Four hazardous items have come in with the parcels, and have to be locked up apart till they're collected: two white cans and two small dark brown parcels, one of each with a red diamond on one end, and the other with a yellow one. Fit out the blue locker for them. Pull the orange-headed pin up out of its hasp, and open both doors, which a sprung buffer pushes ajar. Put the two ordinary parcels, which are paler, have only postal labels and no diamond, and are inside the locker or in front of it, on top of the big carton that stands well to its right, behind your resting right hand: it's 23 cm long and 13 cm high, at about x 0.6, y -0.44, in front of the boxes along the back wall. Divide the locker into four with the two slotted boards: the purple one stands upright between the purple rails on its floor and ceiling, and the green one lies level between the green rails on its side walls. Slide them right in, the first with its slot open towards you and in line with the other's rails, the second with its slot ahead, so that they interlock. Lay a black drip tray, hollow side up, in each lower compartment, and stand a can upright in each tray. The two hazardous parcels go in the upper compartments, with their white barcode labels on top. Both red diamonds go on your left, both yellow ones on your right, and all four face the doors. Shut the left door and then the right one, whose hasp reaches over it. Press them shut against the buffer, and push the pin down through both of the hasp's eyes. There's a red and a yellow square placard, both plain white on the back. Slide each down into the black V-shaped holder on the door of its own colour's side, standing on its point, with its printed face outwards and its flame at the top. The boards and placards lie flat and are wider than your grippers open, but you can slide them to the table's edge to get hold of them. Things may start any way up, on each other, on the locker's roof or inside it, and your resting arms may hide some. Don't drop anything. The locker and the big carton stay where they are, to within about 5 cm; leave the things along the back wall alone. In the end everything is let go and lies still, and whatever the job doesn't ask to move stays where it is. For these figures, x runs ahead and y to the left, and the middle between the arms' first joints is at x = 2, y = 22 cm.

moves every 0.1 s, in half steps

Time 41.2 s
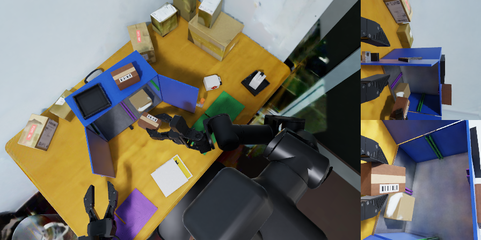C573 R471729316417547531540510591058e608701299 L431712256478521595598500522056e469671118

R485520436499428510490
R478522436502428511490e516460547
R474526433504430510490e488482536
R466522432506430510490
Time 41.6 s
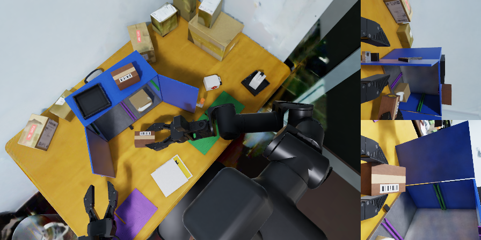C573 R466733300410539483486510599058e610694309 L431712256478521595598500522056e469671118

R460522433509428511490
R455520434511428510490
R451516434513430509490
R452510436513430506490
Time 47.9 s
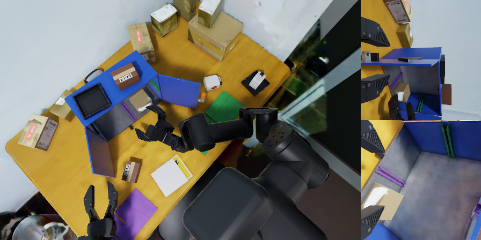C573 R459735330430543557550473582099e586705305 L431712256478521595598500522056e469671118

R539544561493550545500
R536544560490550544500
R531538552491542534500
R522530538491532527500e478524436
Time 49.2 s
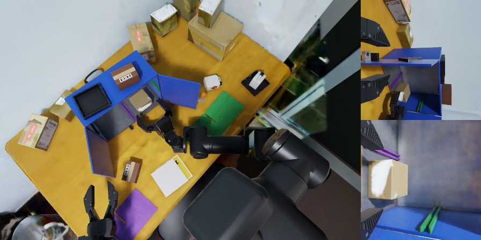C573 R460744346437526573576500565107e584711291 L431712256478521595598500522056e469671118

R466504540
R467504538
R480500525498502501460
R492496510498502501460
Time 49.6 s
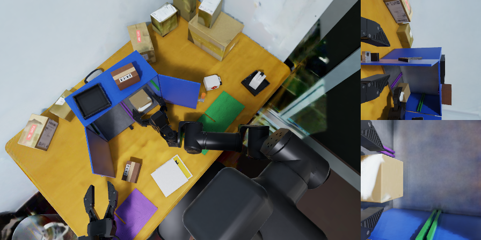C573 R456745352437526574576500565096e579711292 L431712256478521595598500522056e469671118

R497498502500500500460
R498498501500500500461
R497498499500500500477
R499498498500500500485
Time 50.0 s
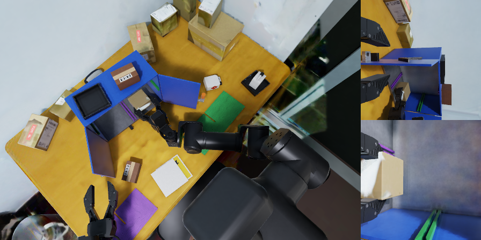C573 R456745352437526574576500565064e579711292 L431712256478521595598500522056e469671118

R499498498500500500485
R497498499500500500485
R497500499
R499498498
R499498498
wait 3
R500488500 L504528488487484499500
R500478500 L508556476475468497500
R518482477 L514584463462460489500
R539492454 L508602457455454481500
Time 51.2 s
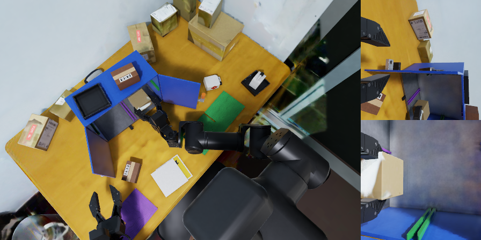C573 R458741350438525574577500564064e582711292 L430726249457542580589503546056e472671117

R552504433 L511590462454458480496
R554506432 L511566472457466480500e482554535
R552502433 L509540473460472478500e479560542
R552498433 L509526470463472471500
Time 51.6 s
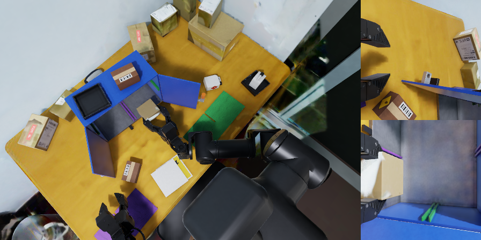C573 R468741337438525574577500564064e592711288 L433742240451574547574507567053e468679123

R537470443502498506490 L513512456469476466500
R523442454505498511490e537498476 L513508442473480461500
R512402466507498519490e530498481 L506508439477484465500
R509380470510498522490 L501506445482486469500
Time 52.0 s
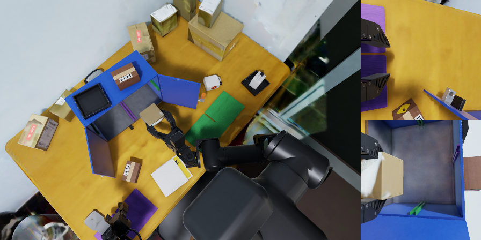C573 R473727329435516574576504565064e599710285 L438745228471592526566500575053e462679126

R513364480512500523490 L498504468489492483500
R515362486514500522490 L491502489
R522362500516504518490e513496499
R526364512518506517490e510498496
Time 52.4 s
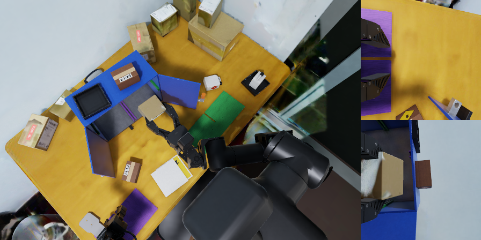C573 R476699327435498576576508565064e603709287 L437745226474594522564500576053e460677126

R536372534517510513490
R542380551518512510490
R551392572518514505490
R555404586514516500490
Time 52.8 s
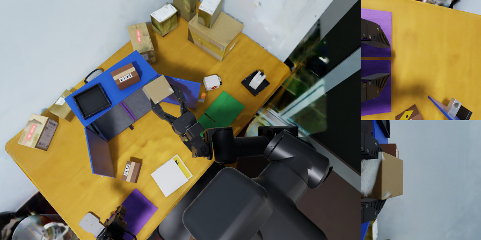C573 R485678338442487580581504559064e605706291 L437745226474594522564500577053e460677126

R564422601510518496490e520484520 Le493486497
R569434608507518496490e524486511 Le492484495
R578458614503518493490
R580468618500518493490
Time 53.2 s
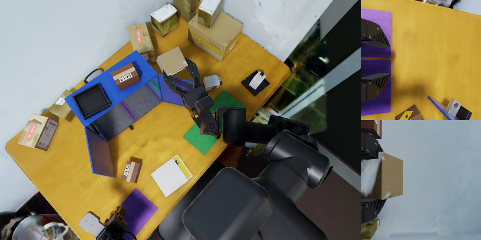C573 R498667360451487586587499550064e610703294 L437745226474594522564500577053e459675126

R584482620496516493490
R585490619491514494490
R590504618487512494490e524492485
R591510617486510497490e517498482
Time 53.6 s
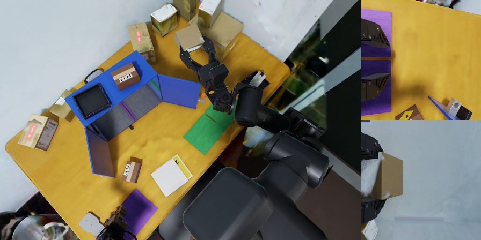C573 R514667383456496590590499544064e616699295 L437745226474594522564500577053e459675126

R596522614485506498490
R597530611485502498490
R599540607485498498490 Le495488496
R597548604484494501490e525486491 Le493488497
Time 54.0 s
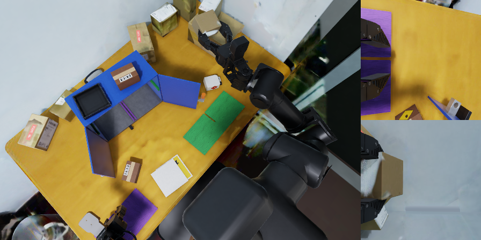C573 R530674404453507588588504547064e622696293 L437745226474594522564500577053e458674126

R597558600486488500490e525484494
R595566596486484497490
R592574593488478493490
R589580591491472494490
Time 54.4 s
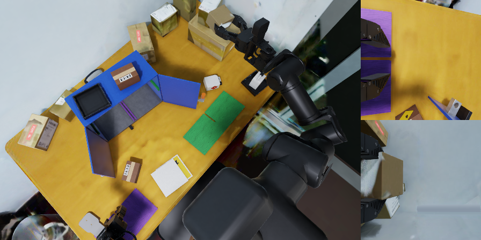C573 R546688421439516578579506561064e626691296 L437745226474594522564500577053e458674126

R585590588494470487490
R578594585495468484490
R558578569498472485490e474468574
R545566556499478487490e461476570
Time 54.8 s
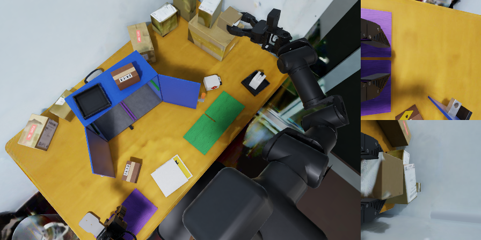C573 R559705435425524561563501577064e625683308 L437745226474594522564500577053e458674126

R519532530498488494490
R510506515
R499496503
hold
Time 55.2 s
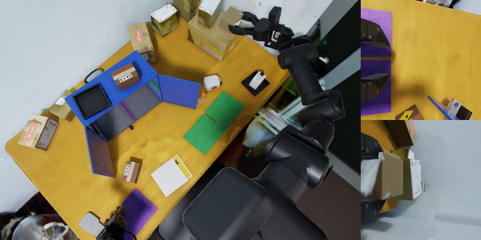C573 R561708438424526559561500579064e622681312 L437745226474594522564500577053e458674126

hold
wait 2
R498514501
R498532501
R499544498
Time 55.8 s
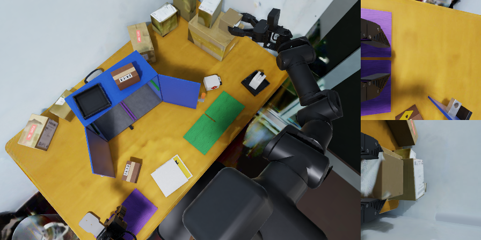C573 R561711438423526559561500579064e621682313 L437745226474594522564500577053e458674126

R499544498
R499526498
R500510500
R500502500500502500540
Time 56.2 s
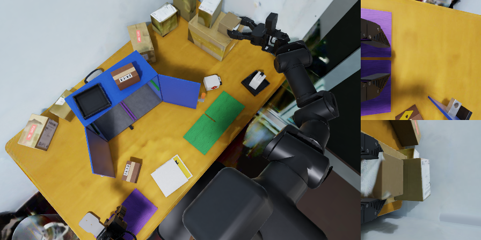C573 R561715438424526559561500579067e619684313 L437745226474594522564500577053e458674126

R500502500500502500540
R499502498500500500537
R502502499500500500520
R502502499500500500508
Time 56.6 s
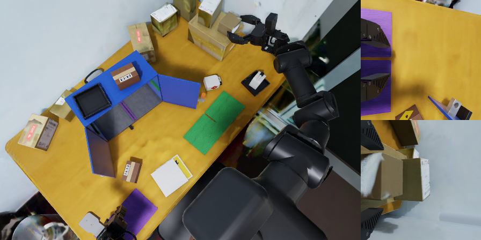C573 R561715438424526559561500579107e620684313 L437745226474594522564500577053e458674126

hold
hold
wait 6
R523494481 L489514512
R546488461 L476528525
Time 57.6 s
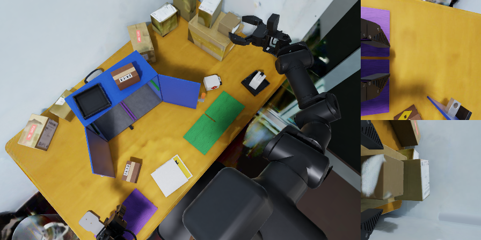C573 R564714436424525559561500579108e622684310 L436747227474594522564500576053e456674127

R538502433490506495492 L467534530
R517516415482510490492 L469532529
R482532390475508483485 L481532519
R463544379472508478489 L495532508
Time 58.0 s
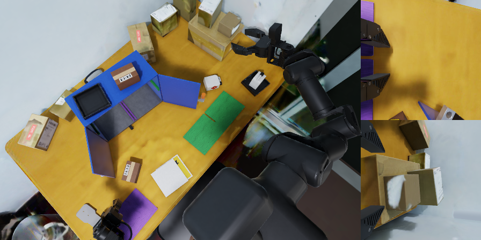C573 R565719419431541560568505573097e633683296 L431753232473594522564500577053e452677132

R446544371474504474486 L506520498
R444544372476502473491e514506455 L508508495
R448542370479500475488e505514459 L528502480
R453536371482502479492 L546502464500504500500
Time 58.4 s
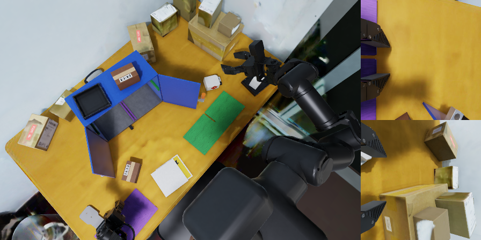C573 R556729393443562554572504570083e637684286 L434755230473594523565500576053e455676130

R462536365484500479489 L559502455
R465534363484498479492 L560504452499504498500
R468536361484498479488 L557504456499504498500
R466532365486496483492 L555502456499504498500
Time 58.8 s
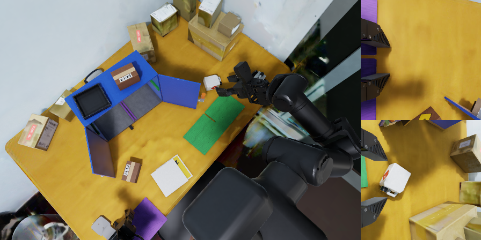C573 R551737366455576547572501569071e635687280 L444755221473593524567500574053e462672122

R452532372485492484488e467542485 L535486473
R440534377484488482492e454546510 L516472488
R434524407487484487493 L510464489
R438522433489484490500 L521468477
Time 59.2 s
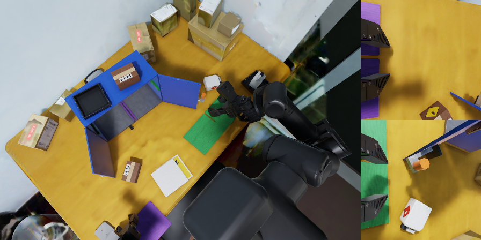C573 R542744344462586535567499574062e629694281 L449749218474594523568500574053e468670118

R463512469495490496500 L526472474
R482502490e520474528 L523474476
Re528468522 L513486487e531504490
R506504494 L504496495e515508498
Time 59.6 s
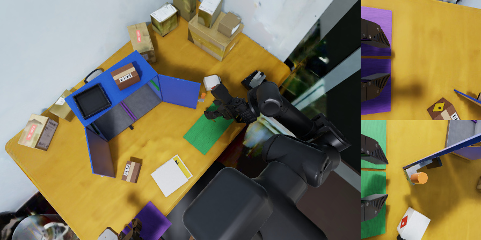C573 R538745342461586533565500576061e629693286 L452746214474594523568500574053e475669115

R501502494
hold
hold
hold
R483514511 L472502523503496505495
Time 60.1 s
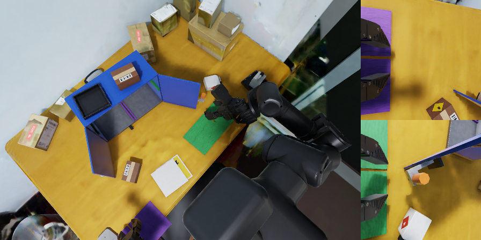C573 R538745342462586533565500576061e629693286 L451746215474594524567500574052e475670116

R467528523 L442502547506492510495
R461534527e487496539 L420498565518486517493
R461532525501500502500e489494538 L418498569529480519495
R481534515 L453492549541478516493
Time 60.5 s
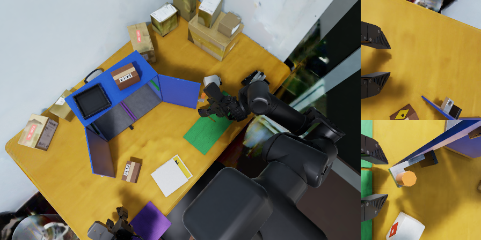C573 R531751347461586533565500576061e626693292 L436744227459584535559495581046e476675119

R494534502 L484488527552478514495
R502520496 L531486490558478508494e702486464
R508508490 L561484466558480506500
R524504475 L593488441557484500494
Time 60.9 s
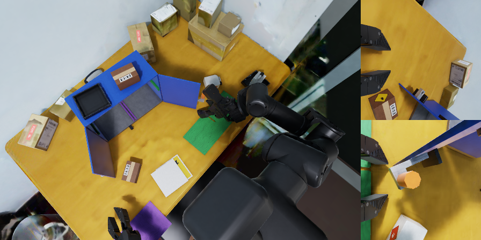C573 R532754347461586534565500576061e627692291 L440738227445558561550464579040e510673114

R540504463500496500500 L607490430557486497500
R549504457 L614498415550490492494
R554506454498496497500 L618500413547494492500
R554506454 L614508411547496484494
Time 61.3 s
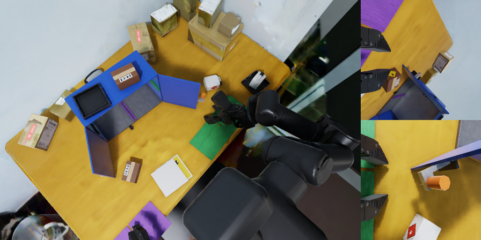C573 R540754339460585533563500578061e636686283 L462734213444531576545434560034e533658117

R553504457499496498500 L614518411547498477500
R550506456 L596534415552498469494e479504490
R550506456e534456445 L580548421554496461500e463530486
R533490470 L552558441554496458500
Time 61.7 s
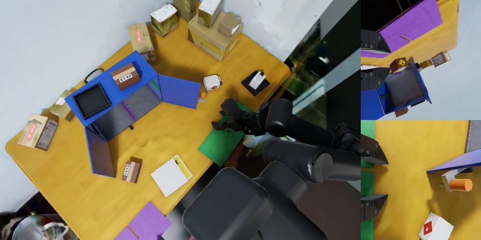C573 R548754332459586532562500579061e643678273 L480740196445512583523407529028e531659116

R516474488 L532564454553494457500
R516464492 L514554470543496468500
R526466486 L508544476533496474500
R531472478 L504524488517498486500
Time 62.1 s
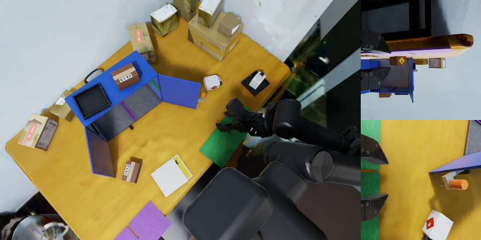C573 R552748329459586531562500579061e646674269 L483749189443500582501400501028e526669117

R528476480 L502510499
R516486488
R507496496
hold
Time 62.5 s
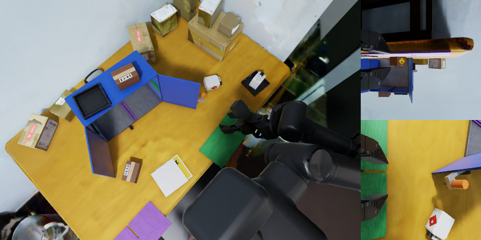C573 R555745326460586531562500579061e648670265 L483750189443500582500400500028e526671117

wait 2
L496506505
L493514512
L487522520
L483526525
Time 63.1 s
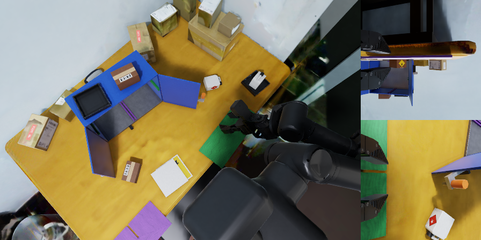C573 R555745327460586532562500579061e647670265 L481753192444500583500400500028e525674118

L476516537
L471506544
L469496548
L466496548
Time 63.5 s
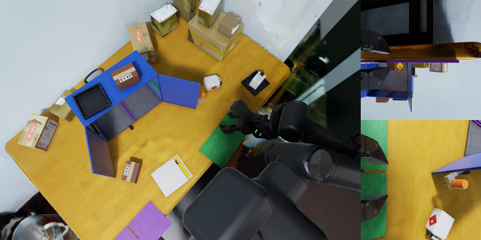C573 R555745327460586532562500579061e648670265 L475755200444501583500400501028e524678120

L481496529502500499472
L492496510500500500472
L500500500500500500480
hold
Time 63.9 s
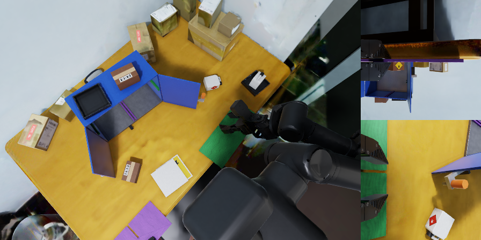C573 R555745327460586532562500579061e647670266 L474755203444500583500400500005e523678120

hold
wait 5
R476496496485492510500 L498466501499502503496
R451490493469486522500 L499432503500504504496
R427482501461482532493 L499416529502524522496
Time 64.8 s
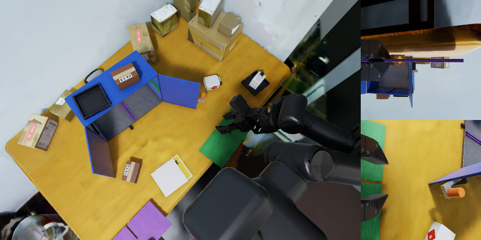C573 R547744323448584514555520581060e647671272 L474747204448498585503400500005e521674118

R413478494454478536493 L498422553503542538496
R399474479458474539490 L486430575503552550496
R391470467464474540493 L483436589503556553496
R395468443475472535491 L478442599503560553496
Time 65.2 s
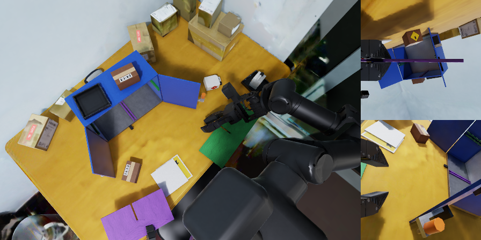C573 R527738317428566480529555579050e642675288 L474734220486486598534406492005e504676115

R400466433487472532493 L479446601502560551496e384532512
R406456420498470530491e470538519 L476450603503562550496e378536528
R413450416504470528493e468538513 L473452603507562548496
R414434417507466533489 L469454600510562548496
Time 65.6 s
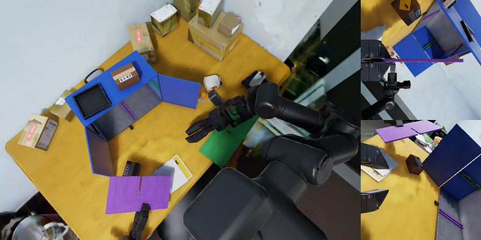C573 R508729301421549463499559581040e635682294 L471726240535488593555422469005e479683122

R419428421506464536492 L473458595510562546496
R420428430500462540488 L474460593514560544496
R417428432496458545491 L475460594515560542496
R431450447496466538492 L481466581514550534496
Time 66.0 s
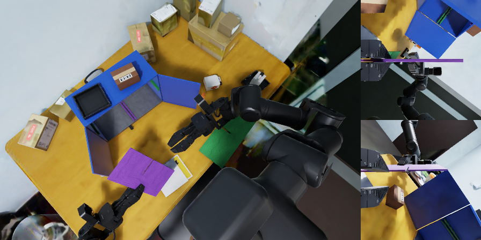C573 R493714287423525441460553575028e626688301 L467720257574498568555443439005e457692142

R443466456498472530500 L485466569514538526496
R468484475498486515500 L493484538507520515496
R487494494e485514498 L495490518503506505496
hold
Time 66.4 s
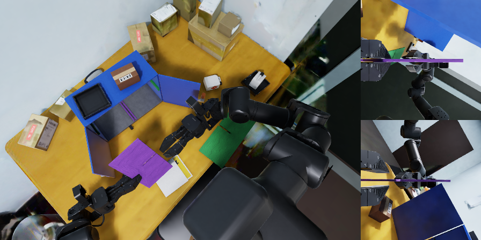C573 R487711283426517434449549570025e619692303 L466717263581503558551450430005e451695154

hold
hold
hold
R486504490
R473508479497500499500
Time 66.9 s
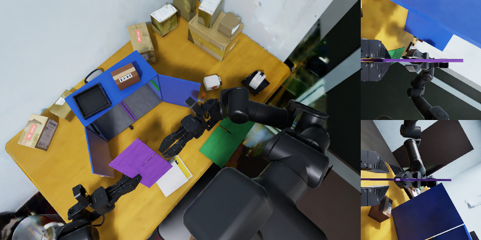C573 R486712282426517435449549570025e618694303 L466717263582502558551450430005e451695154

R469508474
R471506476
R473504477
R474504478
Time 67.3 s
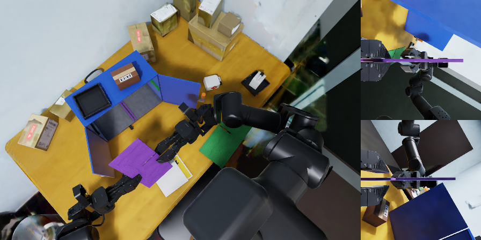C573 R480713277426517434449550570025e613697302 L466717263582502558551451430005e451695154

R485504488500500500475
R495502496500500500475
R498502501500500500483
hold
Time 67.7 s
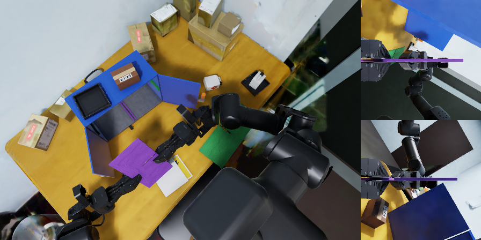C573 R479713276427517434449550570005e612698301 L466717263582502558551450430005e451695154

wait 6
L502498499500500500521
L502498499500500500521
L500500500500500500518
L497506499498498501508
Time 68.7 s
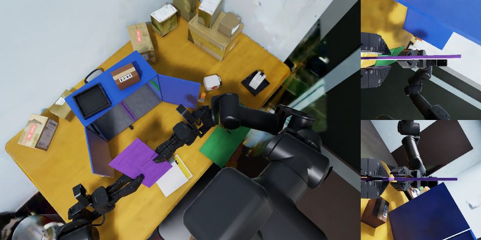C573 R479714276426517434449550570005e612698301 L466716264582502557551451429023e451695154

L497506499
L496504498
L496506498
L496506498
L473504479
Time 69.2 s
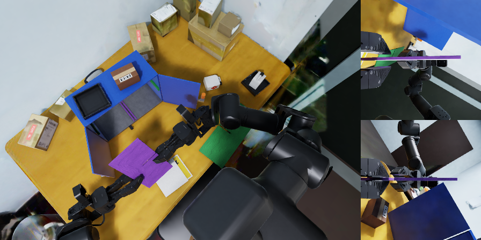C573 R479714276426517434449550570005e612698301 L466716263582502557551451429025e451695154

L448504462
L435508458506490506500
L442506461516482511500
R499488513519508493496 L459510462528468518500
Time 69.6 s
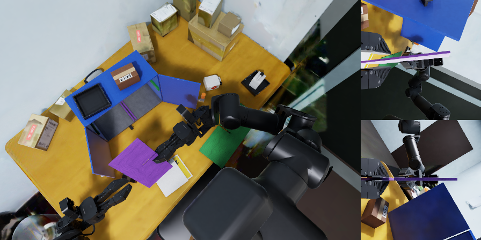C573 R479714276426519436451549572005e611698302 L455715256576500565560462429025e453693149

R498478527537516484496 L470512464536458522500
R496466543555520482496 L485510465532450520500
R495470551564522481496 L491506470526442519500
R492476558567520483496 L496502472517438520500e608496424
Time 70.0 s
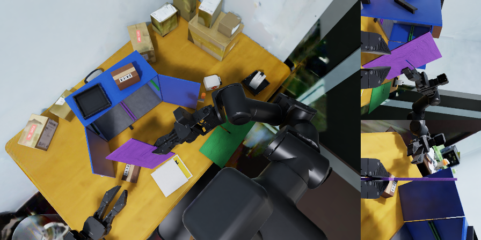C573 R479711286423552462470523592005e606695310 L451715251547494588587489452025e467693135

R488484562570516484496 L497498473509436518500e617492430
R484498565571512488496 L490494480491446523500
R479502563573508492496 L484494486475456528500
R481518560572506497496e448470545 L479492504460476523500
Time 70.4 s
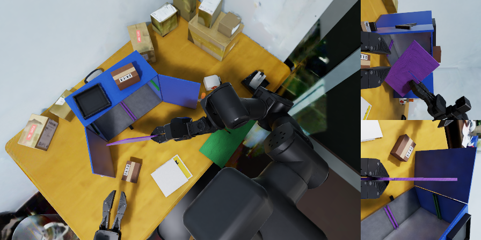C573 R476713301427568503481476595005e589695318 L447715249513508599599504487025e480685122

R478522552572502501496e477454550 L479498518450490511500
R487534544566502507496 L478494528454502503500
R485534529559500515496 L482496528462506496500
R492536514546504528496 L486502516479504497500e459480510
